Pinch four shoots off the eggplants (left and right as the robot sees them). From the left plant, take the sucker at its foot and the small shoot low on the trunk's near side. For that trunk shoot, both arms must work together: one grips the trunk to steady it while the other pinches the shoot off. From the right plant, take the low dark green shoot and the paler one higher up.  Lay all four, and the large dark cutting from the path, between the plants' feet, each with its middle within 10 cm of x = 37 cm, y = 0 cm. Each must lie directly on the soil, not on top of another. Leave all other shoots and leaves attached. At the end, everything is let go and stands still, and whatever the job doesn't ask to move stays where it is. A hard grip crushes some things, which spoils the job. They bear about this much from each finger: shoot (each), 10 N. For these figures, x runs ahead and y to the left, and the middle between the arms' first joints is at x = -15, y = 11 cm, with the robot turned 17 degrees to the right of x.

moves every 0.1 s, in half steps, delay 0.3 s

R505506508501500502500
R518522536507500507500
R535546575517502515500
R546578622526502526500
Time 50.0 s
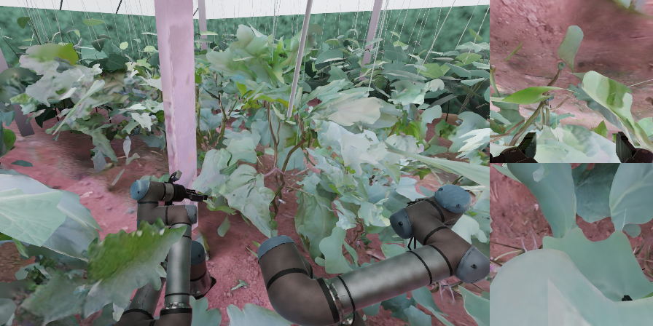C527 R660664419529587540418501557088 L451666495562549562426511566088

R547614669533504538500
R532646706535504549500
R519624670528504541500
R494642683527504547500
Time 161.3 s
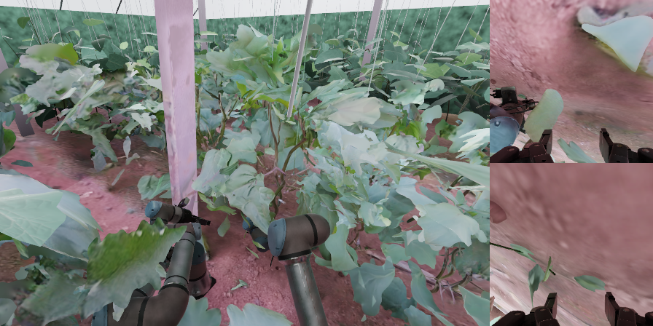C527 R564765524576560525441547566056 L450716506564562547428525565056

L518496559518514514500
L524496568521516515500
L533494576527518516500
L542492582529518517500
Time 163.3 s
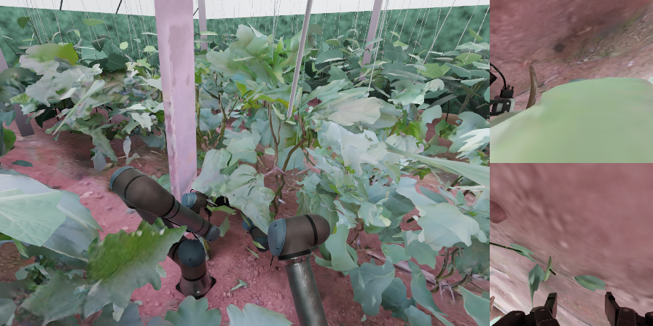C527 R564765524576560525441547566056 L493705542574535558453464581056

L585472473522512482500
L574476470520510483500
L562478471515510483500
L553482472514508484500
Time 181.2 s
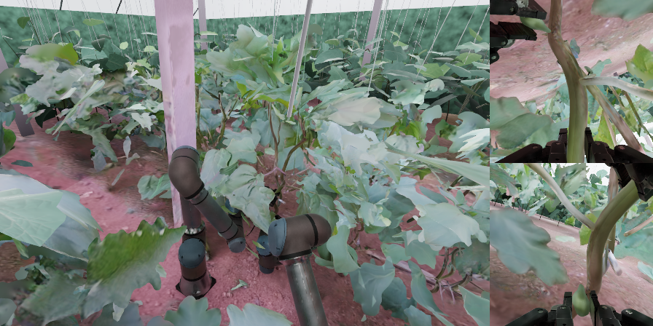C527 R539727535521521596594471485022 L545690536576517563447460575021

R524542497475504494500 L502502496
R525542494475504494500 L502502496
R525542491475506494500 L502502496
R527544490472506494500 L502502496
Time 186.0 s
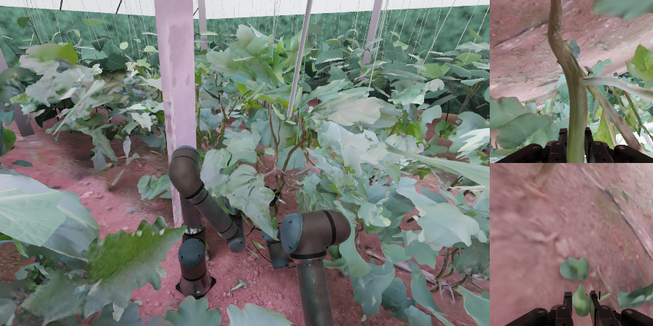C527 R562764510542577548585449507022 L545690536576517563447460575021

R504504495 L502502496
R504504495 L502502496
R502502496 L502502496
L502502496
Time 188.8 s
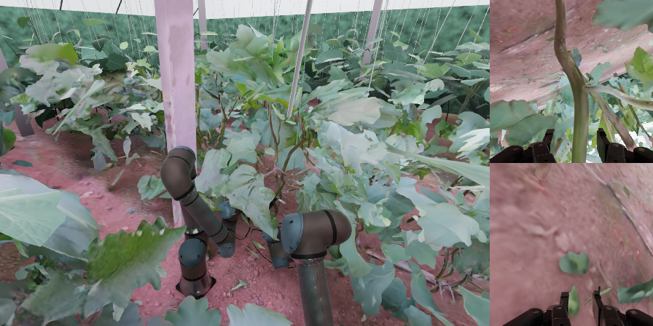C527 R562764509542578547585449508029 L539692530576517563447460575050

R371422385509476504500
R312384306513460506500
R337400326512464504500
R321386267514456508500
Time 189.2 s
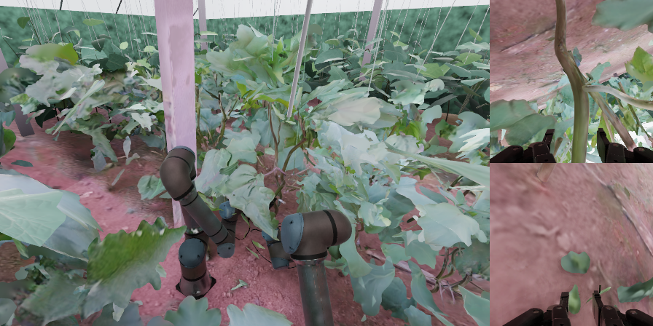C527 R560763507542578547585449509029 L538692530576517563447460575050

R373418320510466505500
R367408265513458509500
R406432316509468506500
R406428266511460510500
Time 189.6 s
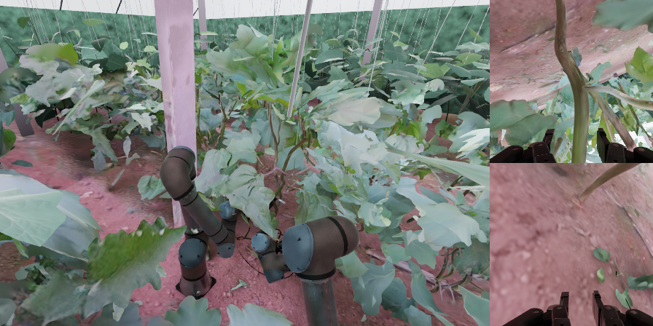C527 R537748482530576558584450521029 L538692530576517563447460575050

R420432244511456510500
R440448292510464508500
R457458296510464508500
R476472341507472507500
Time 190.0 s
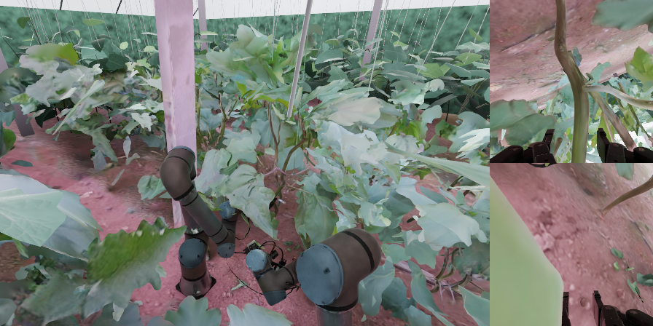C527 R524739457518574565581452532029 L538692530576517563447460575050

R487482388505480504500
R493490429502488503500
R497494462501494502500
R498498482
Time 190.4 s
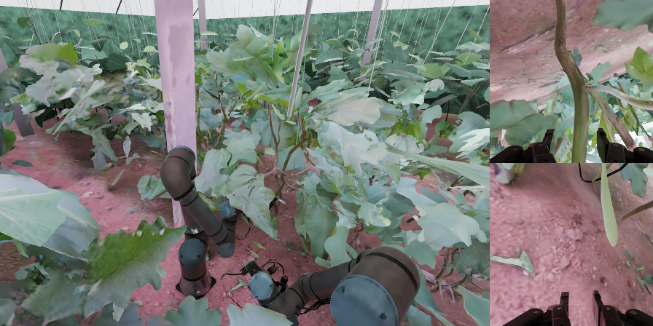C527 R520735436507572569578453541029 L539692530576517563447460575050

R499500491
R500500496
hold
hold
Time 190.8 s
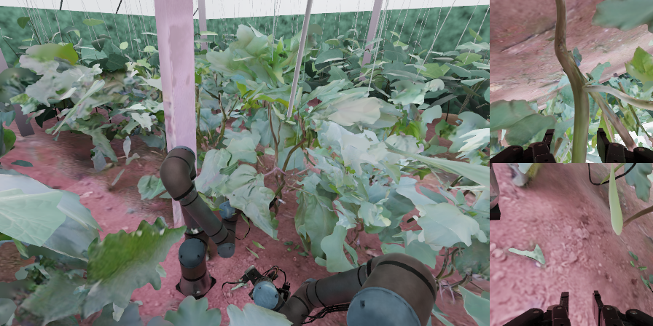C527 R519734429504571570577453543029 L539692530576517563447460575050

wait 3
L496502505
L481512514500504500500
L458522524502508499500
L433530532503512498500
L408534534507516496500
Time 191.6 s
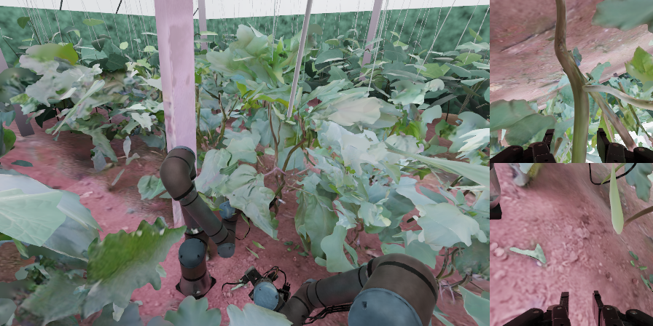C527 R519734429504571570577453543029 L538692531576517563447460575050

L390530528511518495500
L383524517513518494500
L388516506515516493500
L409510498513512494500
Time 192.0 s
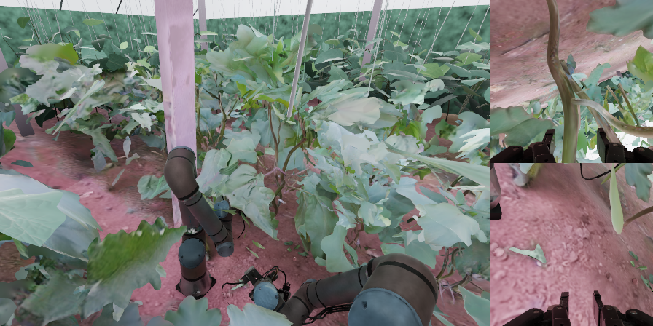C527 R519734429504571570577453543029 L530695534579515559450460577050

L437506494510508496500
L462502496506504499500
L480502498
L490500499
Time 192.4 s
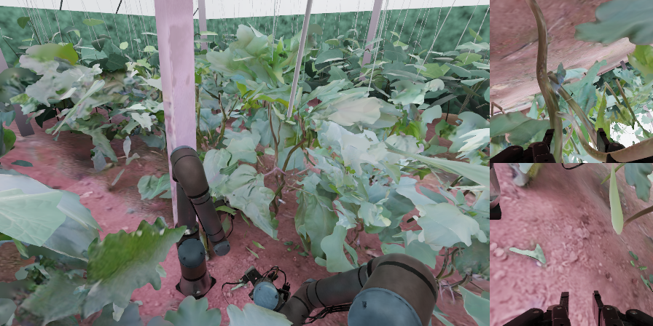C527 R519734429504571570577453543029 L519697536583510555454457578050

L496500500
hold
hold
hold
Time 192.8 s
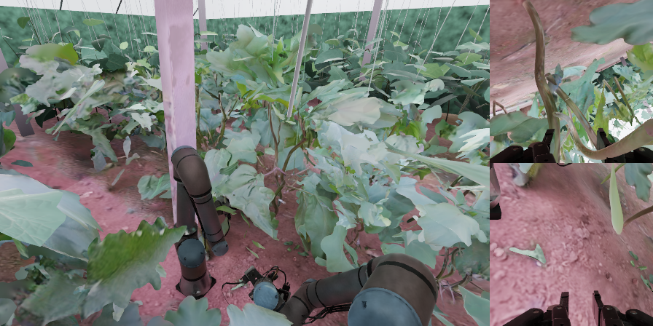C527 R519734429504571570577453543029 L515697535584509554455456577050

hold
hold
hold
hold
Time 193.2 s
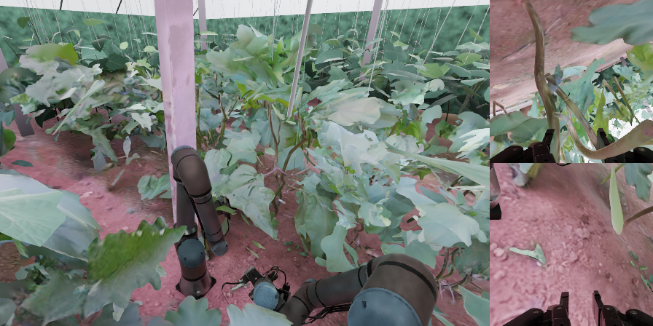C527 R519734429504571570577453543029 L515697535584509554455455577050

hold
hold
hold
hold
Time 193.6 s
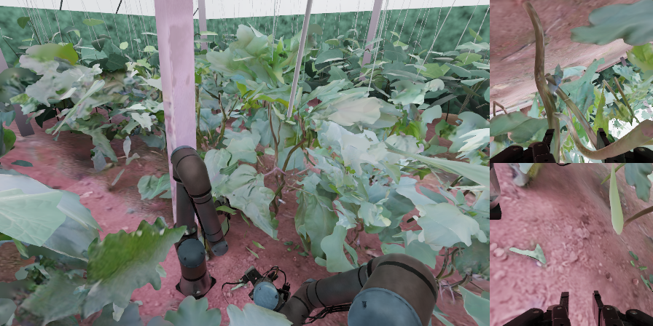C527 R519734429504571570577453543029 L515697535584509554455455577050

hold
hold
hold
hold
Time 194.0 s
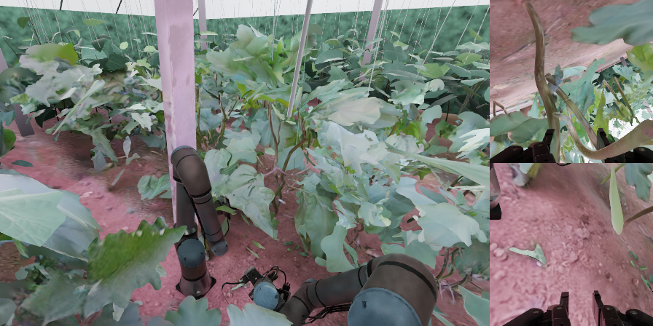C527 R519734429504571570577453543029 L515697535584509554455455577050

done
